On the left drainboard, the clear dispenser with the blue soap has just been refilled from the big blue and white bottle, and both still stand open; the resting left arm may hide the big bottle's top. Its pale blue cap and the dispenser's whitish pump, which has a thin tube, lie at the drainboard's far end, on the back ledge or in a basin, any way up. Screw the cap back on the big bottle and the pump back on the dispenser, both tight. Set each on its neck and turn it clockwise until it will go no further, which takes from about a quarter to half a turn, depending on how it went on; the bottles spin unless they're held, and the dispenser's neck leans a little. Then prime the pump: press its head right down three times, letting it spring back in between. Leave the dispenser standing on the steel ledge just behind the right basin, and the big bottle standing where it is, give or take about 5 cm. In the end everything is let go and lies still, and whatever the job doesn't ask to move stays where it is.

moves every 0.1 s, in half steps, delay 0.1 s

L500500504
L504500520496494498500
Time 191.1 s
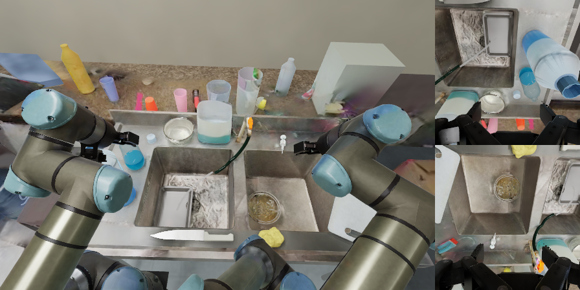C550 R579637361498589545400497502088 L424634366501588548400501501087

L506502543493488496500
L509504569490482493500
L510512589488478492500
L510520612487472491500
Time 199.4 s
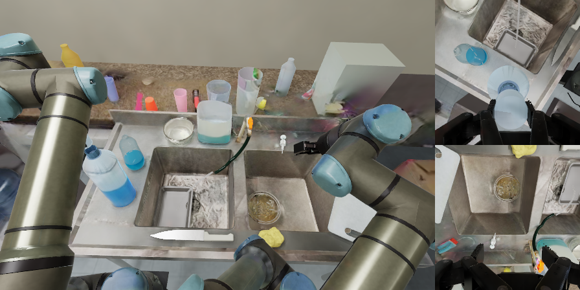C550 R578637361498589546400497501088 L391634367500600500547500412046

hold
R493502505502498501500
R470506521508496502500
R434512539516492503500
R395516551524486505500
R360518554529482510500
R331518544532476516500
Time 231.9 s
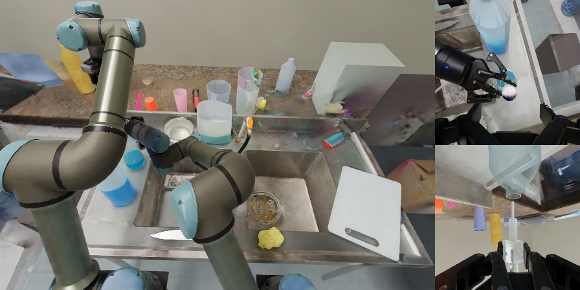C550 R393668428427528563432488427031 L397639429495599487404499529087

R499524497
R499524497
R500524496
R500526496
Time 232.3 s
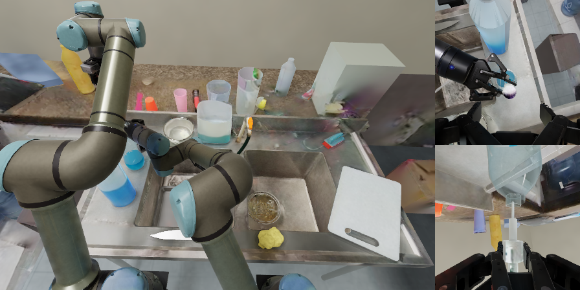C550 R393672427427528563432488427031 L397639429495599487404499529087

R499518497
R499518497
R499518497
R500524496
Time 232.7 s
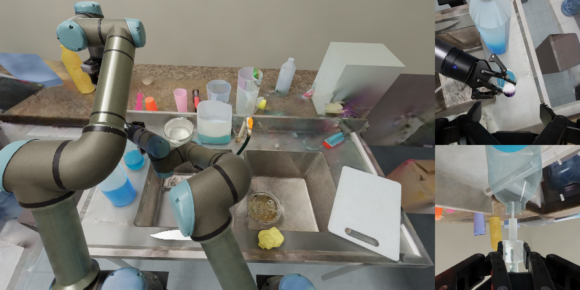C550 R393675427427528563432488427031 L397639429495599487404499529087

R499524497
R500526496
R499524497
R500522496
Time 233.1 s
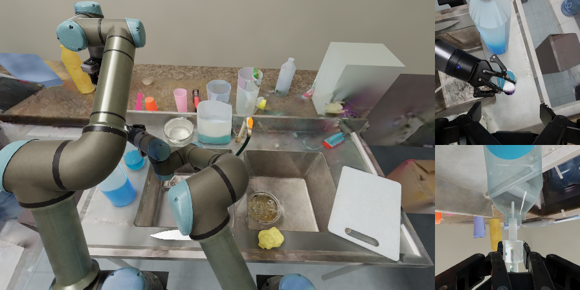C550 R393680426427528563432488427031 L397639429495599487404499529087

R499518497
R499516497
R499516497
R501516498
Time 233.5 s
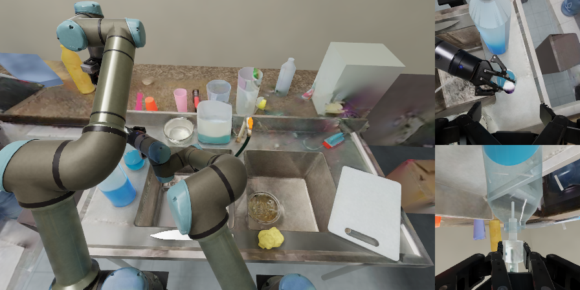C550 R393683426427528563432488427031 L397639429495599487404499529087

R501516498
R501514498
R501512498
R499510497
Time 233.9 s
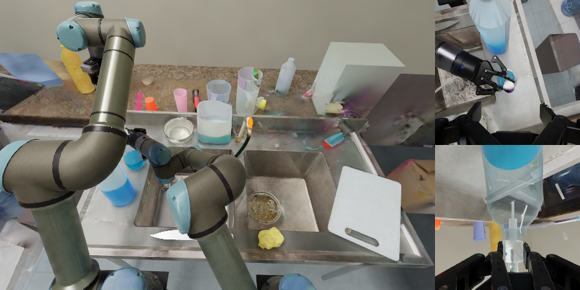C550 R393684426427528563432488427031 L397639429495599487404499529087

R499510497
R499510497
R501510498
R501510498
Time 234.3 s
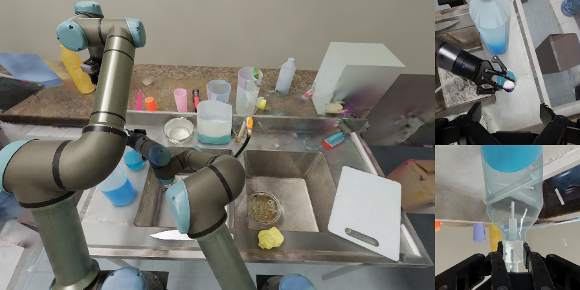C550 R392686425427528563432488427031 L397639429495599487404499529087

R501508498
R500508500
R500508500
R501508498
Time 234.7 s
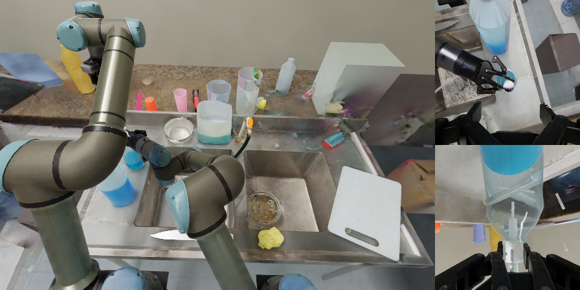C550 R393687425428528563432488427031 L397639429495599487404499529087

R501504498
R501506498
R498508499
R498508499
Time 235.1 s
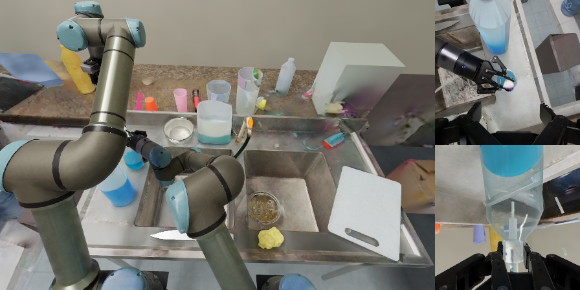C550 R393688425428528563432488427031 L397639429495599487404499529087

R499508497
hold
hold
hold
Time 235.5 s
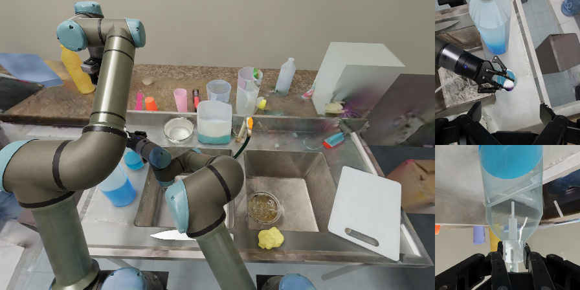C550 R392689425428528563432488427031 L397639429495599487404499529087

hold
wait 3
R500500500498500499540
R500500500498500499540
R500500500500500500540
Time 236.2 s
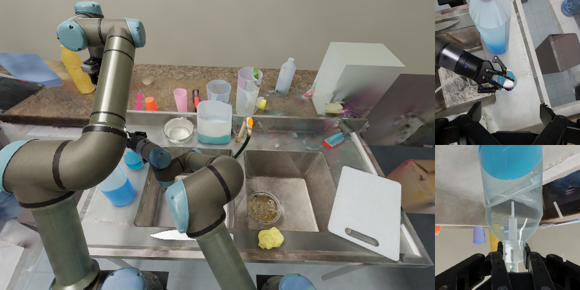C550 R392690425428529563432487428044 L397639429495599487404499529087

R500494500502500501540
R500496500502500501538
R501500503498500499526
R501500503500500500514
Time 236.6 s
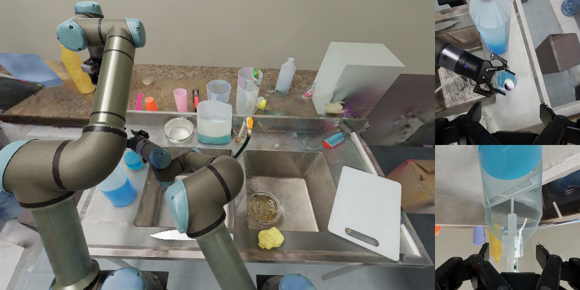C550 R392689425428529563432487428086 L397639429495599487404499529087

hold
hold
hold
hold
